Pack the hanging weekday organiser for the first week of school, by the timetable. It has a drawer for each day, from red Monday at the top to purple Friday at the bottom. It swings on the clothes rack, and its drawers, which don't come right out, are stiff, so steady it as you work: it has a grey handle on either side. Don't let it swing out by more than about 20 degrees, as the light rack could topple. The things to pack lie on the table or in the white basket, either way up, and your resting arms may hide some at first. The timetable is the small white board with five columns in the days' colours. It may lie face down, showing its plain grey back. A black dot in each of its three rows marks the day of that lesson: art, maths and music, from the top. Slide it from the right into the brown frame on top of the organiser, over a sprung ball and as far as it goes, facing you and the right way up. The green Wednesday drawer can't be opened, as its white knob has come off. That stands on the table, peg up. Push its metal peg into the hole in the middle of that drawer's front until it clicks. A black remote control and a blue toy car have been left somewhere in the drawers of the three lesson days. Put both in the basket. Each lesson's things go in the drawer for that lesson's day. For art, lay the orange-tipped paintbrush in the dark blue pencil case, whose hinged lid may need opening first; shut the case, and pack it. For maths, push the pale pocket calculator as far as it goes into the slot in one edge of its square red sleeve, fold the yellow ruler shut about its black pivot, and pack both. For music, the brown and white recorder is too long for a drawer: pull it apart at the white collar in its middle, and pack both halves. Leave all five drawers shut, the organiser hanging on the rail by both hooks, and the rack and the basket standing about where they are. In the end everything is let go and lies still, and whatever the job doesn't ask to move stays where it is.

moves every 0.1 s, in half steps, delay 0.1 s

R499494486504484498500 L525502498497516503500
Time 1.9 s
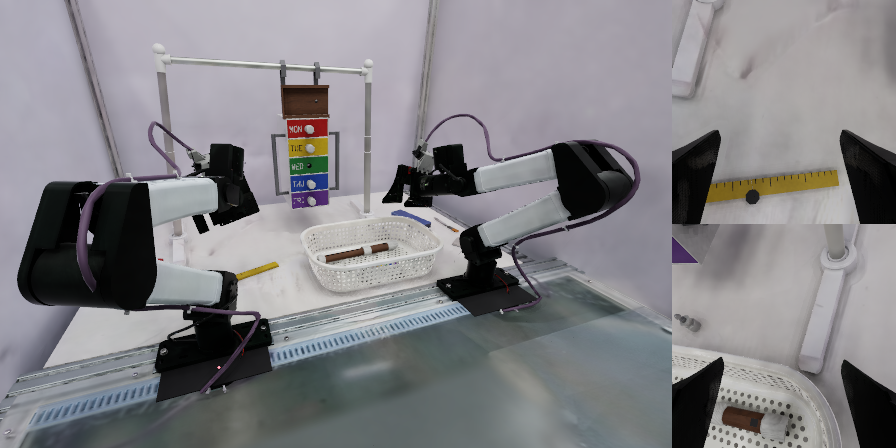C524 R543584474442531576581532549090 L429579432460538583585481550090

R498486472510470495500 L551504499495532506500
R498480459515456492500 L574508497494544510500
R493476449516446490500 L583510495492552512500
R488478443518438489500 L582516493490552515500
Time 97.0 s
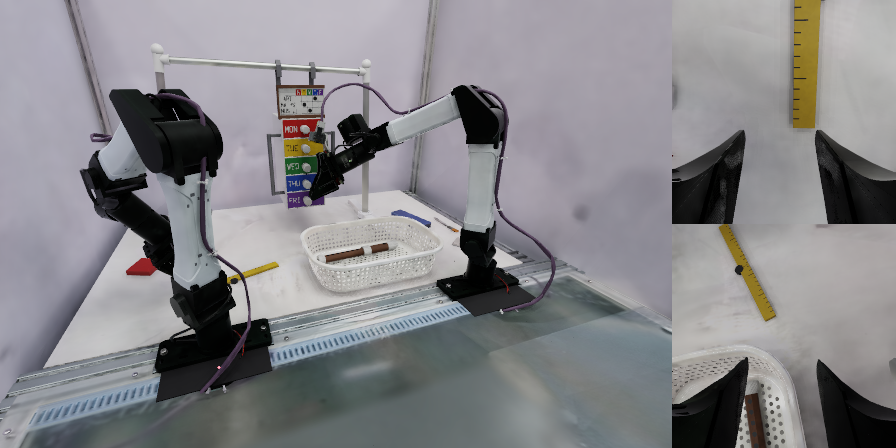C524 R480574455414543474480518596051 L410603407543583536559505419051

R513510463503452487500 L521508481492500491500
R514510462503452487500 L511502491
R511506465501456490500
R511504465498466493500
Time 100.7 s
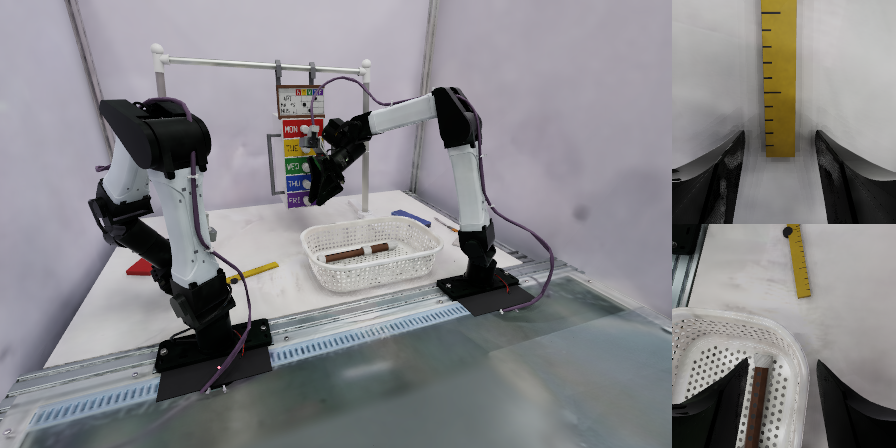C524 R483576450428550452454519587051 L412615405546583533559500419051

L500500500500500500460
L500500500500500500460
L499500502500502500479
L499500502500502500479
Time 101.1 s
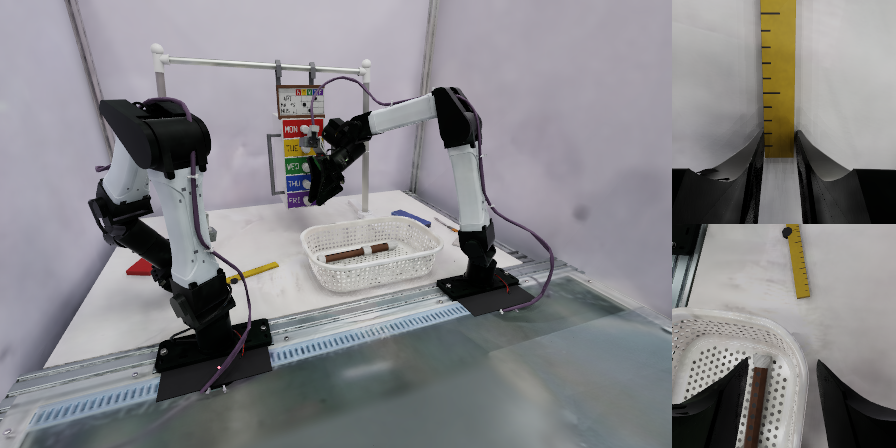C524 R482576450428550452454518587051 L412615404546582533559499419021

L499500502500502500479
L499468502
L500438503
L509404518500504500490
L517378533503508500490
L543370555501514498490
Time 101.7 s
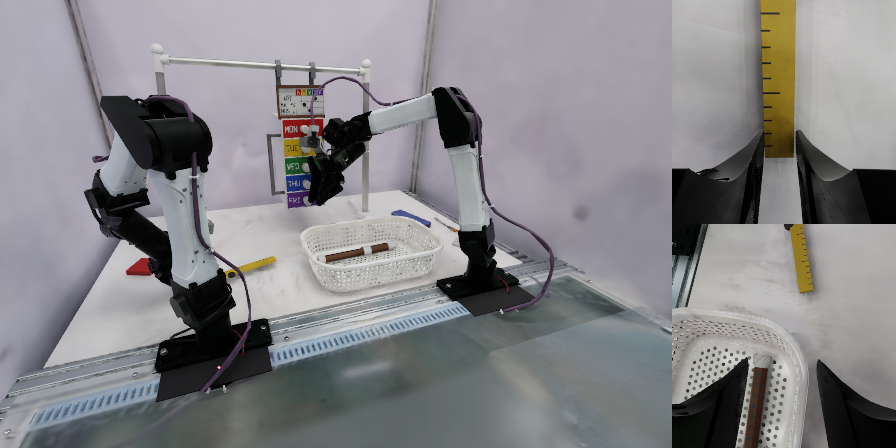C524 R482576450428550452454519587051 L411607408545583532557501418021

L566372564498516493490
L587402558496512492490
L593424545496504489490
L592444531498496490490
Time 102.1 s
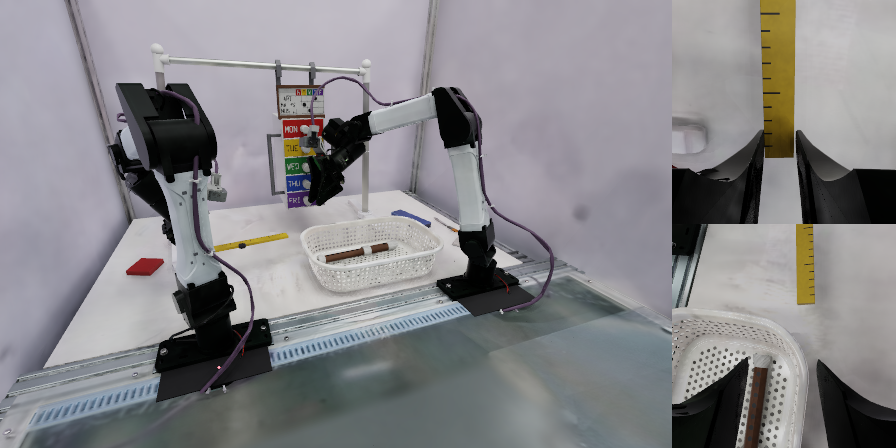C524 R482576450428550452454519587051 L420593419547584526546501411021

L570452525499492492490
L559454529504492493490
L549456531508492494490
L548460533510494495490
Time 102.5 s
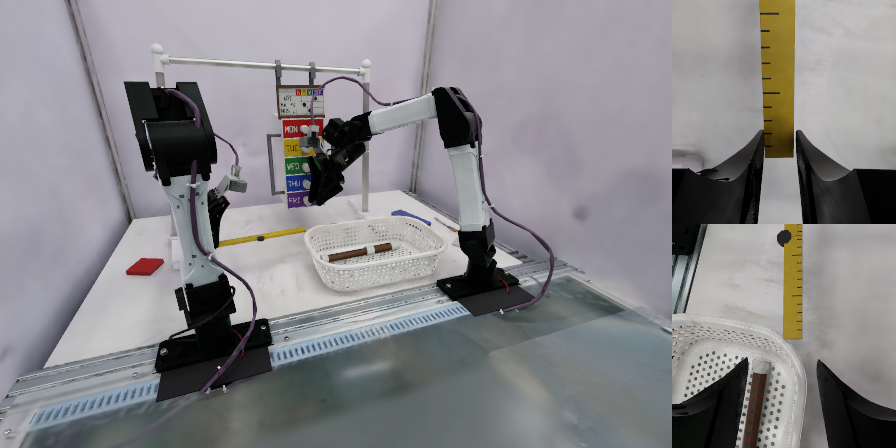C524 R482576450428550452454518587051 L429590421549585521546495411021

L542460533514496496490
L534460534515496497490
L527462530515496497490
L524462531515496497490
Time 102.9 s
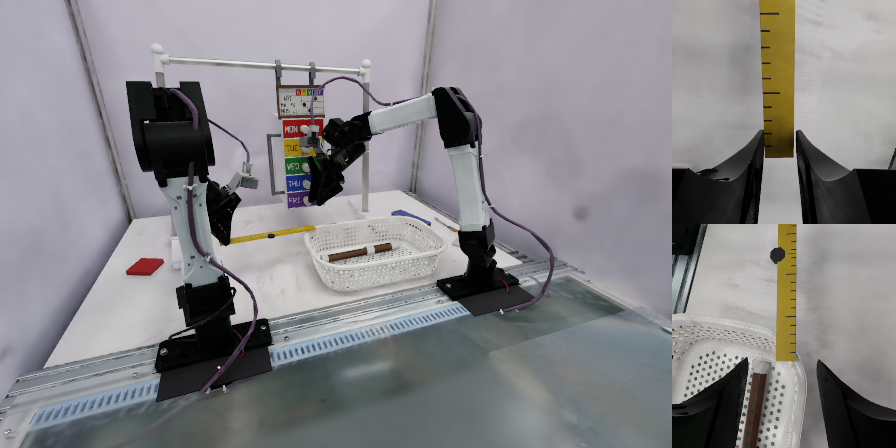C524 R482576450428550452455518587051 L435589422550585519546493411021

L522462529515496497490
L522462529515498497490
L522462529517498499490
L516464527517498499490
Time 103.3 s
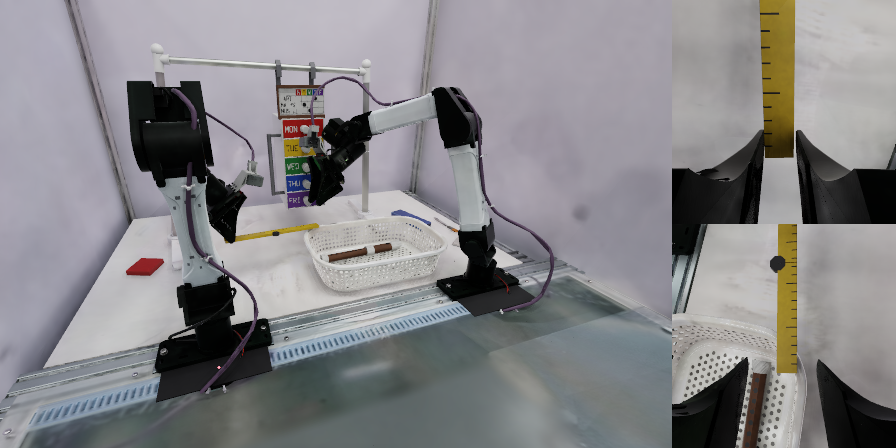C524 R482576450428550452455518587051 L437589424550585519546493412021

L512466523517498499490
L508468522517498499490
L506468521517498499490
L506468521517500499490
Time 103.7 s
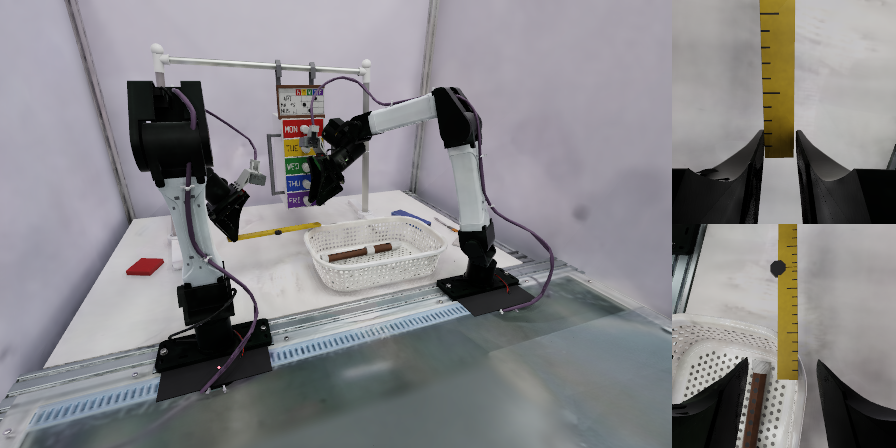C524 R482576450428550452455518587051 L438588424550585520547493412021

L506468521517500499490
L506470518515500497490
L505480512511500496490
L505492507
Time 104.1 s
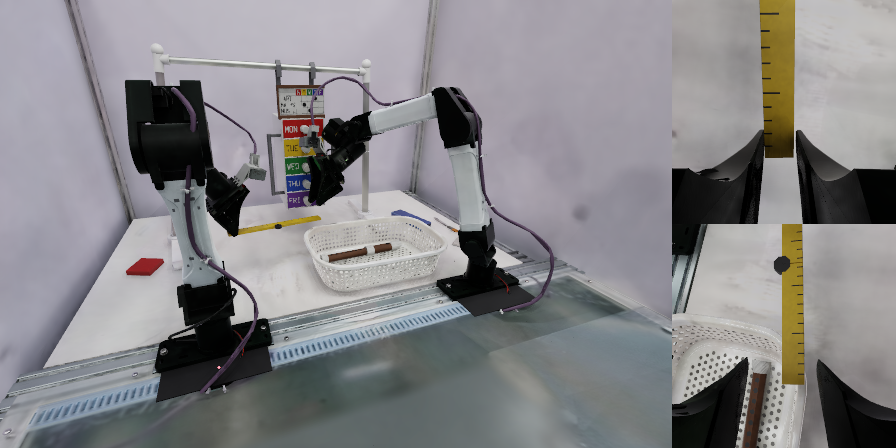C524 R482576450428550452455518587051 L438584427549583526547499412021

hold
hold
hold
hold
